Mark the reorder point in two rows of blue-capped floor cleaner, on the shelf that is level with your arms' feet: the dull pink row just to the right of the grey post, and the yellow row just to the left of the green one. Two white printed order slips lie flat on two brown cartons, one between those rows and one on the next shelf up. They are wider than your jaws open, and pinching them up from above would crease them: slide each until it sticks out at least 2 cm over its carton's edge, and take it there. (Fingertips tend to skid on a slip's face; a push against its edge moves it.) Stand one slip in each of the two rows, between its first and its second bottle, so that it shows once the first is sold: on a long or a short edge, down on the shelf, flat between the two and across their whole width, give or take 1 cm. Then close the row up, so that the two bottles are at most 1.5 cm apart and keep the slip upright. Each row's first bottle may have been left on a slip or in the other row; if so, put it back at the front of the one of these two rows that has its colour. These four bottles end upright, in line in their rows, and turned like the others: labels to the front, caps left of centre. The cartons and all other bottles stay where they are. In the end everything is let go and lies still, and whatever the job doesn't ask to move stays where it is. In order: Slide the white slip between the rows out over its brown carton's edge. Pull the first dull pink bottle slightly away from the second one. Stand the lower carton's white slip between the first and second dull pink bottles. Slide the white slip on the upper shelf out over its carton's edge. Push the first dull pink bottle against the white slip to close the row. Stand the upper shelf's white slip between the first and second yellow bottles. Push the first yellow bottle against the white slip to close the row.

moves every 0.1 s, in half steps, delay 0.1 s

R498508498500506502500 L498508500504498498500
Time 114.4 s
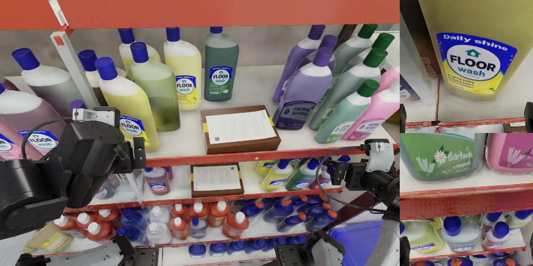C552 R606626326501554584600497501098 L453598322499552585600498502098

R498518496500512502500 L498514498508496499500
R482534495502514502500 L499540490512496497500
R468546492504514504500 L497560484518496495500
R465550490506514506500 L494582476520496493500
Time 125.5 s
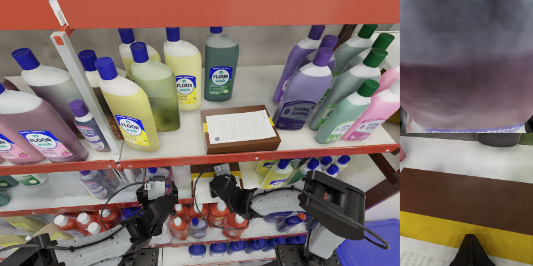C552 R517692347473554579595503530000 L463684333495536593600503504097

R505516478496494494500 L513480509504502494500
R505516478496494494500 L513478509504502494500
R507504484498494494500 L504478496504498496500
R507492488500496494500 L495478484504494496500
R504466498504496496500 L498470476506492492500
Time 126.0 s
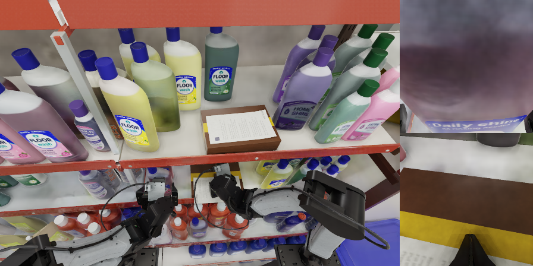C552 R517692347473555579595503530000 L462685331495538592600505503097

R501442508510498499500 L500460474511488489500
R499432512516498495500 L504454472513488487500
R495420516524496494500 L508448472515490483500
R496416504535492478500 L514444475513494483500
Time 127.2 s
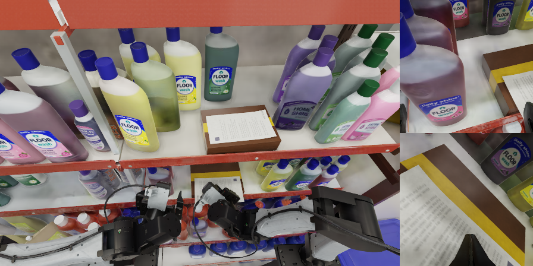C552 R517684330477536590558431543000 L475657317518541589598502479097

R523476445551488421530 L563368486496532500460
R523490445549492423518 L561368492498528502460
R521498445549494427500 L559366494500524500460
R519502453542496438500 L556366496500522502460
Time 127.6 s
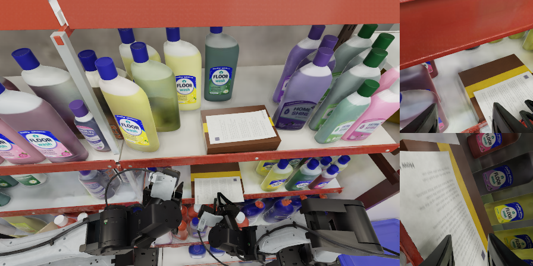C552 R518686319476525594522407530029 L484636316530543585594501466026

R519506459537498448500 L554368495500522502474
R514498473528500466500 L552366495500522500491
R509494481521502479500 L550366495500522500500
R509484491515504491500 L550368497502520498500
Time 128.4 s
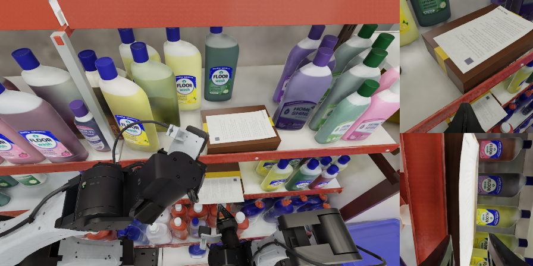C552 R520691313477518596494402518029 L501597315544544578587501450000

R500476498508504506500 L514444505502506496500
R498478498506504506500 L504466504
R498482500504504504500 L500478506
R496486500504502504500 L496486506
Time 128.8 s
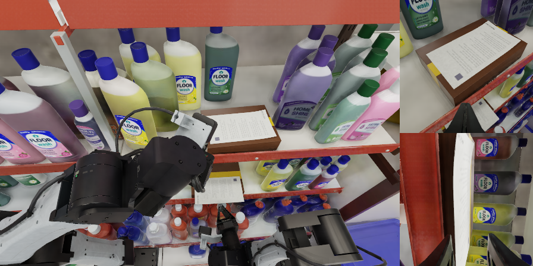C552 R521689313479516597493401515029 L503592315547544577586500448000

R492486500501500510500 L496486506
R492490500 L496486506
L496486506
L496490504
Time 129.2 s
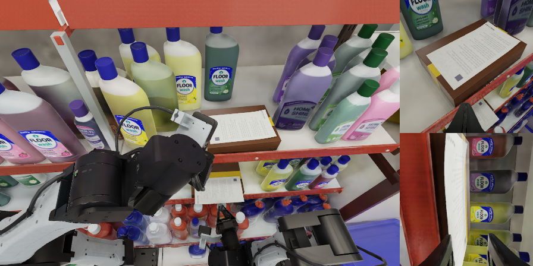C552 R520688313479514597497401514029 L503591315547543577586500448000

L498494502
hold
hold
hold
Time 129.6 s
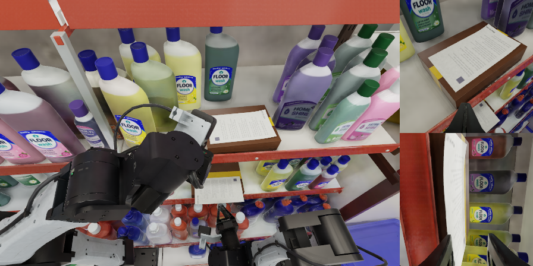C552 R520687313479514597497401513029 L503591316547543577585500448000

hold
hold
R504514500498502502500
R504524500
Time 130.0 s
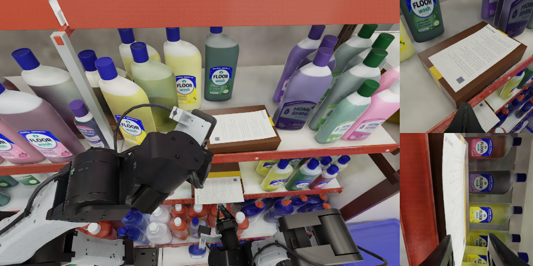C552 R520688313479514597497401514029 L503590316547543577585500448000

R506536502498504504500
R506546506500506500500
R505540518500510498500
R504526530500514498500
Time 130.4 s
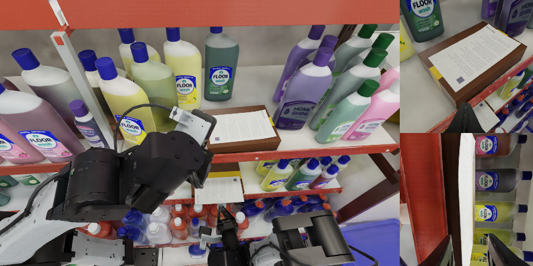C552 R520692313480515597497401514029 L503590316547543577585500448000

R501512540500516500500
R505510546500518498500
R503512540500516496500
R502512534500514496500
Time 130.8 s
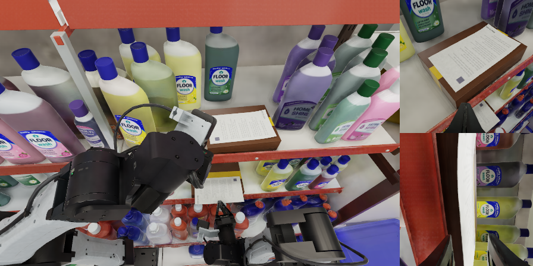C552 R520692319487514598501401515029 L503590316547543577585500448000

R505516522500510494500
R507516514500508496500
R507516510500506496500
R505514510
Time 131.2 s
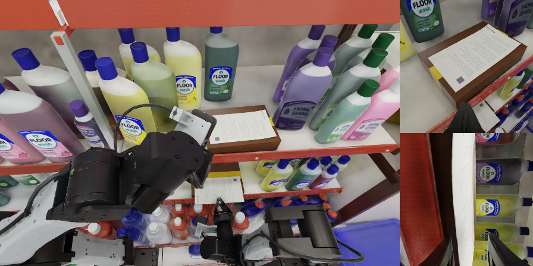C552 R520692320489515598500401515029 L503590316547543577585500448000

R505514510
R507514510
R508512506
R504506504
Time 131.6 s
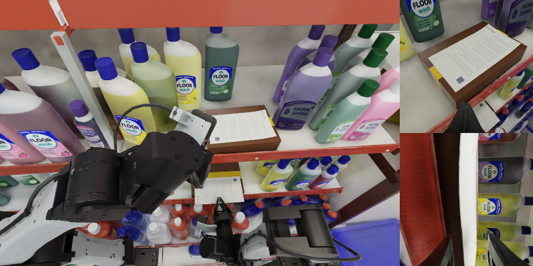C552 R520693321491515598499401515029 L503590316547543577585500448000

hold
hold
hold
hold
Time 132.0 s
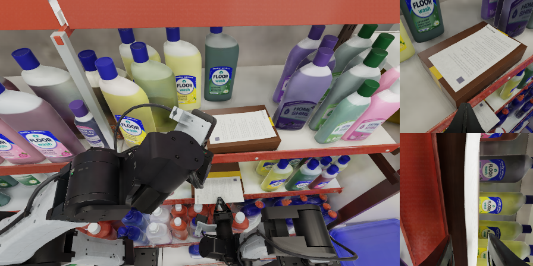C552 R520694321492515599499401515029 L503590316547543577585500448000

hold
R500488500
R500474500
R500474500500500502470
R496472500500500508470
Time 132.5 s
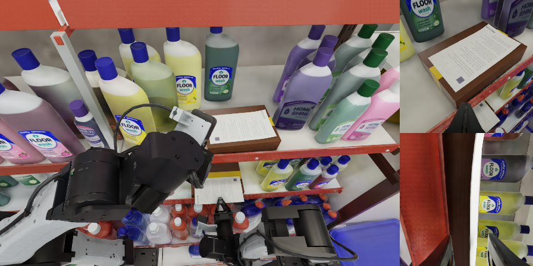C552 R521693321492515599496401515009 L503590316547543577585500448000

R494478500500498508491
R496492500
hold
R500500498496496498500
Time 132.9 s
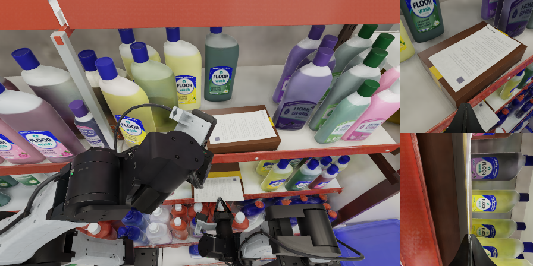C552 R520690322493513599499401513000 L503590316547543577585500448000

R502486494
R505474490
R495460488493494510500
R483450487493490524500
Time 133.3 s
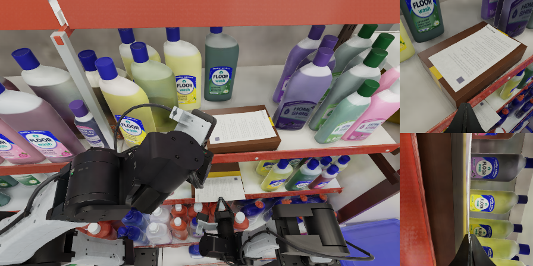C552 R522688322493515599495401515000 L503590316547543577585500448000

R473438488489480547500
R473434488486472561500
R483446489484466559500
R483458491482462561500
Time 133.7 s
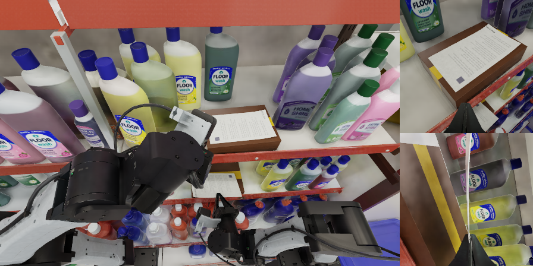C552 R517674320476515596532408522001 L503590316547543577585500448000

R482470495478462565500
R480474495474460566500
R474478494468458570500
R470478492461456574500
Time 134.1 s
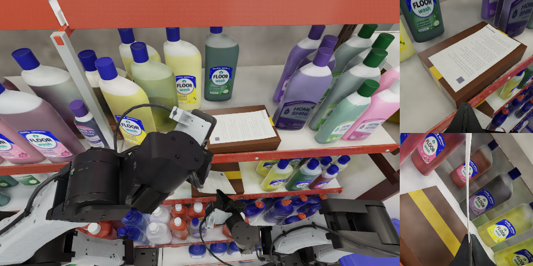C552 R517668321456512589558428538001 L503590316547543577585500448000

R467482490455454575500
R465484488451450577500
R461488488449444573500
R457492483450440567500
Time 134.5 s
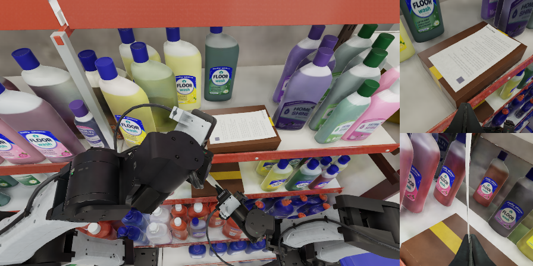C552 R514663324437507577571464561001 L503590316547543577585500448000

R451498485455432553500
R447510487459426542500
R440524496469426520500
R434524500479424509500
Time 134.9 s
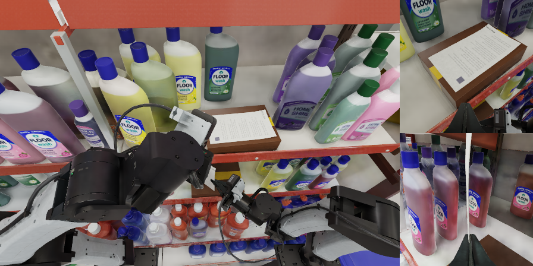C552 R510663328418502558557495582001 L503590316547543577585500448000

R431504512490432507500
R435498518496440504500
R451494517500458504500
R465496518502474502500
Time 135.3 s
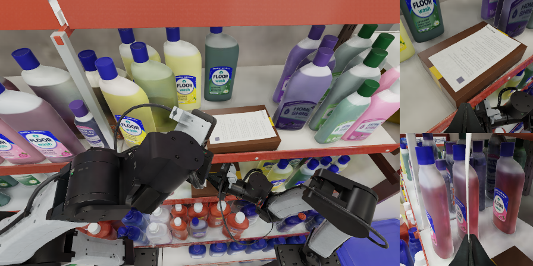C552 R502664335407502536536499593001 L503590316547543577585500448000

R478500507500484502500
R484502501500490500500
R488502497500492500500
R488502499
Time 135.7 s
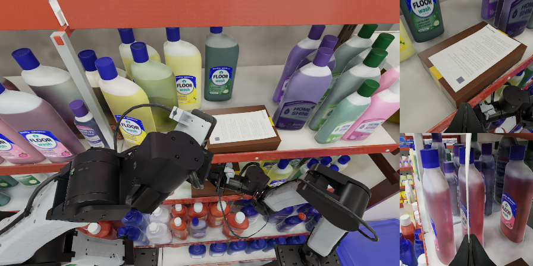C552 R501664336405502531531500595001 L503590316547543577585500448000

R490502501
R490500503
R492502501
R496500500
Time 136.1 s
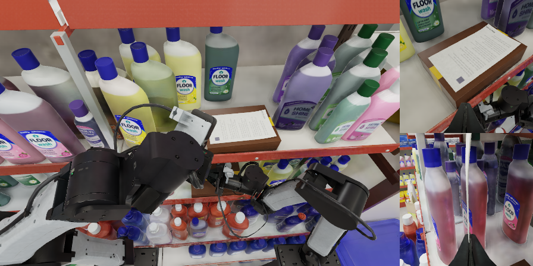C552 R500664336405502530530499595001 L503590316547543577585500448000

hold
hold
hold
hold
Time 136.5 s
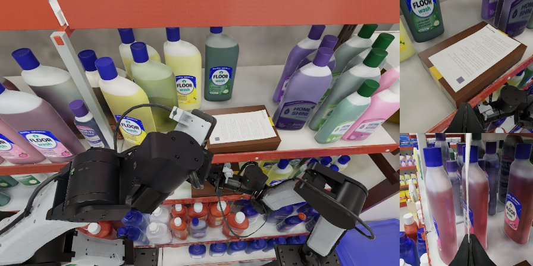C552 R500664336404502529529500596001 L503590316547543577585500448000

R488500503 L514502507502502498500
R476502506 L525502514502506498500
R455504507500498500500 L552512537500508500500
R443506506498496500500 L573530555500508506500
R432510500498494500500 L587546576497506510500
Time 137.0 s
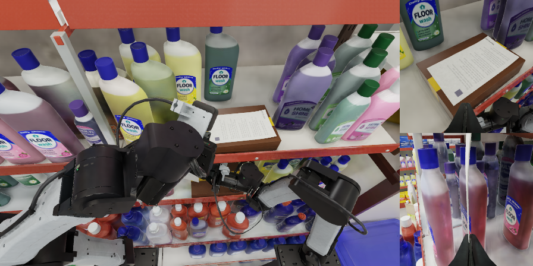C552 R494664338404501528528499596001 L508588322548538579586496450000

R430514500498494500500 L587554584497504512500
R436520502498494498500 L574554595495498512500
R440524504 L566548598496494508500
R446528505498496498500 L554536604496488504500
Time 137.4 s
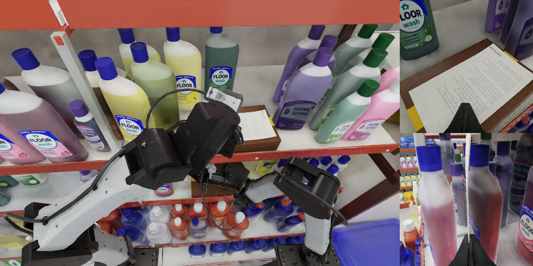C552 R484666340403500523523499597001 L520597339541543580589500454000

R446532503 L545526607498484502500
R450536503498496498500 L540522603498482500500
R450538501 L538524597498482500500
R460536499498496500500 L531526574494486500500
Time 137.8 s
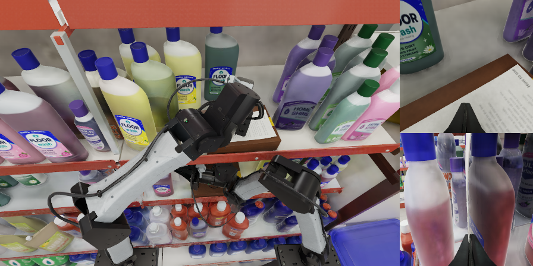C552 R476671342402501521521499598001 L528603357532545583593501463000

R468532496 L522530558492490500500
R478530495 L514532535488494499500
R484532493 L509536519486496499500
R489532491 L511534509488500497500
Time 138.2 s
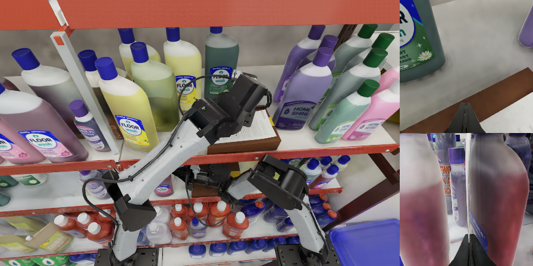C552 R472676343402500520520499598001 L529609365526551582595502469000

R493532490 L512532505492500498500
R493522490 L508534502494502500500
R493512490 L506542500494502502500
R493506492 L502532498494502502500
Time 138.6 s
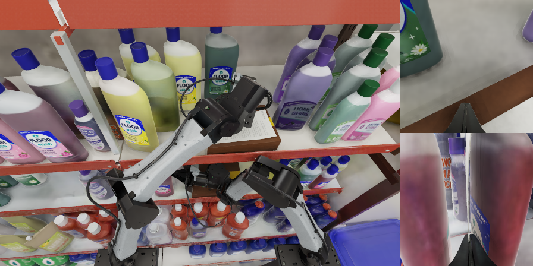C552 R472680343402501519519499598001 L531614366526553581595501469000

R493504492 L496510494
R495504492 L497512492
R495504492 L497512492
R494504494 L496512494
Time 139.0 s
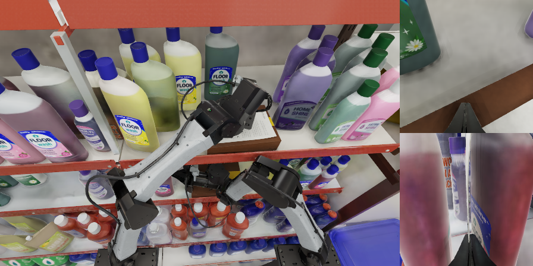C552 R472680342402501519519499598001 L531614366526553581595501469000

R496504496 L498512494
L498510494
L500510496
L500510496
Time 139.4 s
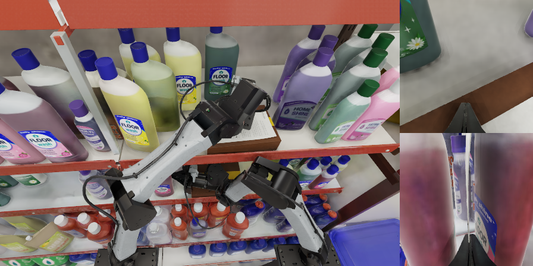C552 R471680342402501519519500598001 L530614366526553581595500469000

L500510498
L502510498
L502510500
L504508500
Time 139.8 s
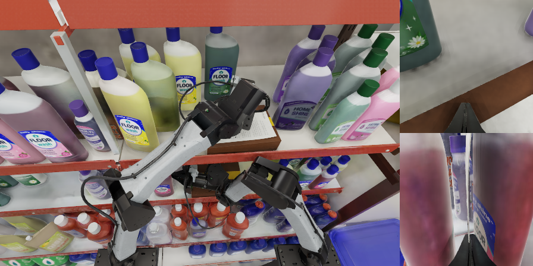C552 R471680342402501520520500598001 L530614365527553580595500469000

R500500500500500498514 L504508500
R500500500500500498511 L504508500
R500500500500500498507 L504508502
L504506502
L504506500
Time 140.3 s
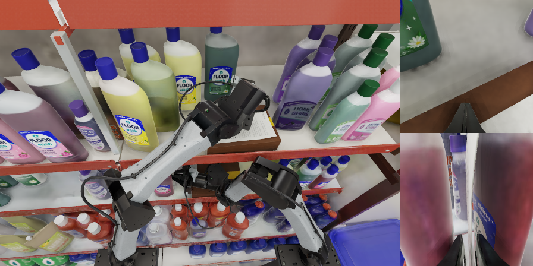C552 R471681342402501520520500598011 L530614365527553580595500469000

R500496500 L504506502
R514490497 L504506502
R526486496502502502500 L504506502
R549482493502506502500 L504506502
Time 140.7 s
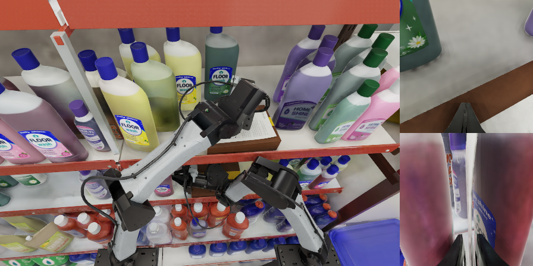C552 R472682341402502520520501598011 L530614365527553580595500469000

R564474494500510502500 L504504502
R564474498494520502500 L504504502
R560476508490530503500 L504504502
R554492499476546502500 L504504502
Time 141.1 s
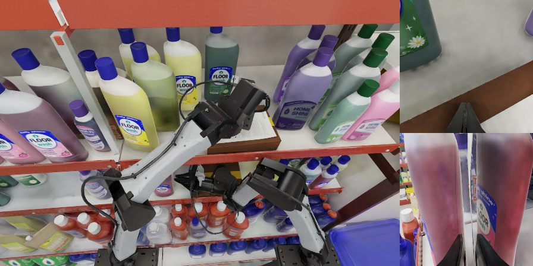C552 R480680339403503526526502597011 L530614365527553580595500469000

R547502487464560502500 L502506500
R532506462454566505500 L502508492
R531508460447572509500 L505512484500502500500
R522514471443576514488 L506514472500506500500
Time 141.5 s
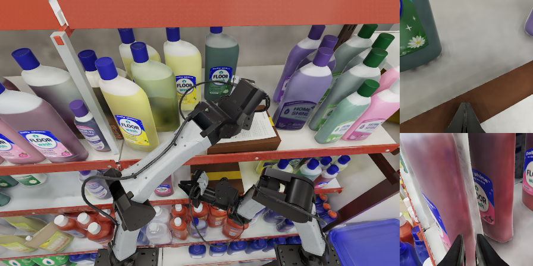C552 R481683330413514547549519585011 L530614365527553580595499469000

R513514483443578520488 L506514460498510502500
R496510496444578531500 L507514450498512504500
R476494504447578541500 L510512440496516506500
R463496510449576543500 L514512435496518506500
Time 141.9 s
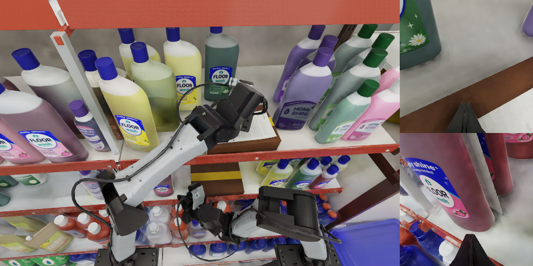C552 R478689323432530567572541556000 L530614363529551581595498467000

R461512508449574543500 L518512433496520504500
R460518505453566539500 L518514431496520504500
R458514505459560540500 L520514431498522506500
R459506509470546536500 L518514439498520506500
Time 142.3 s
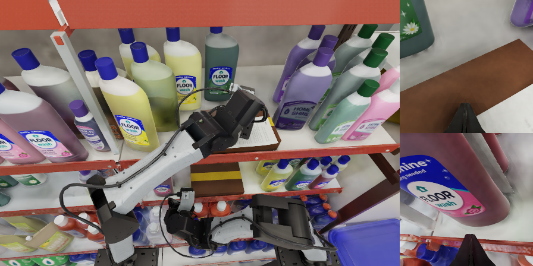C552 R470693322452542577580557519000 L530613356533551579593498463000

R461506512478536531500 L517514445496518506500
R475516520487522519500 L515514457496516506500
R484522527493512514500 L514514463496514506500
R496524532498506506500 L514514465496514506500
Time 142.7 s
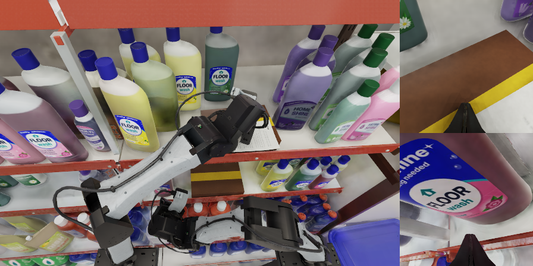C552 R464694323456544578574567504000 L531613354535551579592498461000

R498520536 L514514467496512504500
R499514544 L514514467496512504500
R499510546 L512514467496512506500
R499510544 L514514467496512506500
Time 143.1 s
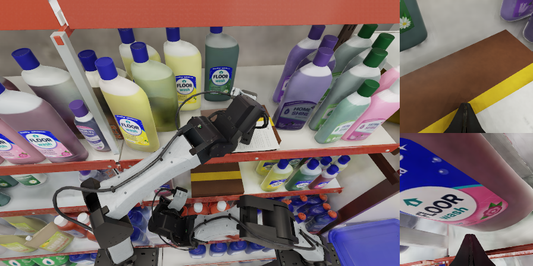C552 R463695326457543579573569503000 L531613353535551578592498461000

R499512542 L514514467496512504500
R499512540 L514514467496512504500
R503510542500502496500 L514514467496512504500
R506510536 L514514467496512506500
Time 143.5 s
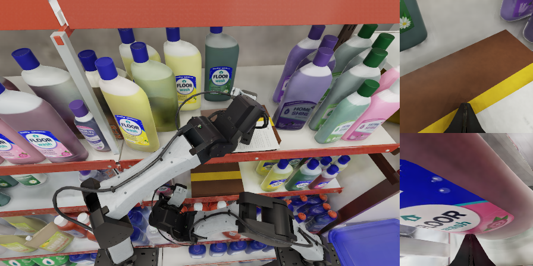C552 R462695329455544578573569503000 L531613353535551578592498461000

R508510533 L512514467496512506500
R508510529 L514514467496512504500
R508512529 L514514467496512504500
R508512529 L514514467496512506500
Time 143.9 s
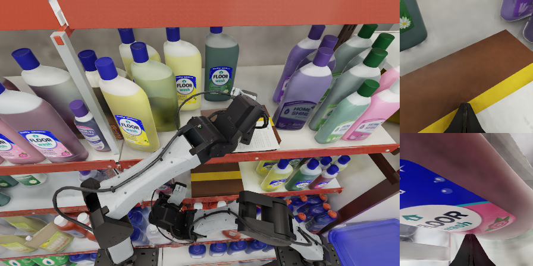C552 R462695329455544578573569504000 L531613353535551578592498461000

R508512529 L514514467496512506500
R508510525 L514514467496512504500
R507506514 L514514467496512504500
R504502506 L514514467496512504500
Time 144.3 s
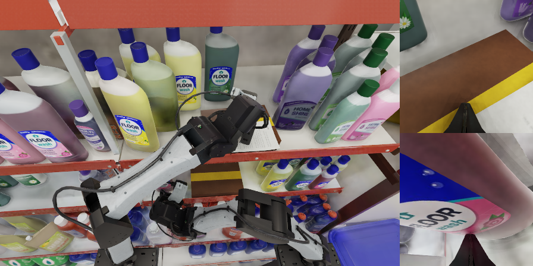C552 R463696333457544579574568502000 L531613353535551578592498461000

L514514467496512504500
L512514467496512504500
R507494488502504502500 L512514467496512506500
R513488477 L512514467496512504500
R525472451502504500500 L512514465496512504500
R535458428502502498500 L512514463496512504500
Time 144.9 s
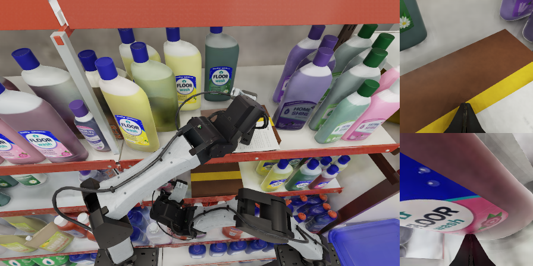C552 R464697333458545579575567502000 L531613353535551578592498460000

R543440419506494494540 L514514461496512504500
R541424420510486495540 L514514461496510504500
R566424444517476483540 L515514459496510504500
R587430461524468471540 L513514459496510504500
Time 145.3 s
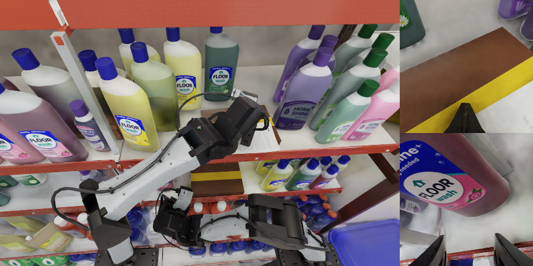C552 R472691323457544579578562508048 L531613352535551578592499460000

R608434469529462460540 L513514459496510504500
R618436471531456454529 L512514461496510504500
R624442472529454452514 L510514463496510504500
R628446476529454450505 L510516465496510504500
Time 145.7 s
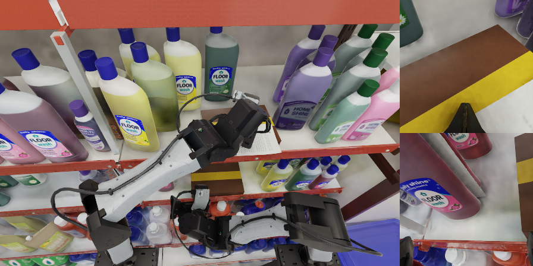C552 R491681320452541577585543530097 L531613350535551578591499459000

R629450482527460452500 L506506470498508504500
R631456482525464453500 L503494478498506504500
R633458484521472459500 L500472492502504502500
R635458484516480465500 L498448506506500498500
